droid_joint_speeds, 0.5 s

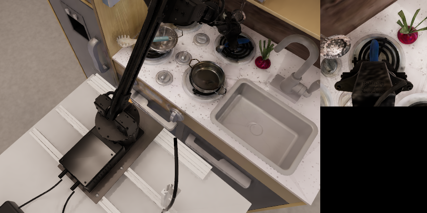R joints -1 37 8 -38 18 67, 440 -44 18, 47 -23 -85, -56 -82 -9, 32. Camera -101 -211 660, 32 27 -91, 65 -76 0

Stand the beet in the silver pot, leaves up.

[0.03, -0.15, 0.13, -0.71, 0.13, 0.72, 0.38]
